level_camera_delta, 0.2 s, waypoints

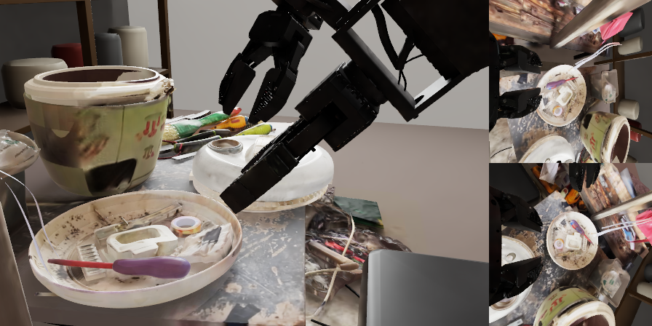R -7 182 687, -45 82 -34, -61 0 79, 54. L -4 199 451, -67 71 21, 30 0 95, 31. Camera 355, 0 35 94, 100 0 0

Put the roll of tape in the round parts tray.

R499499502501500500499 L499500500500499499501
